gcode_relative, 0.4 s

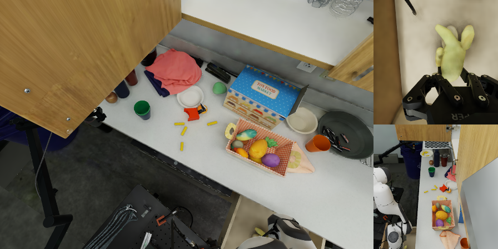R 385 -385 69, -1 0 -100, 96 29 -1, 49. Camera 279 62 1053, 31 24 -92, 61 -79 0

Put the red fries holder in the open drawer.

G91 G1 X-0.7 Y-0.4 Z-0.1 A-0.2 B0.1 C0.3 S78.2
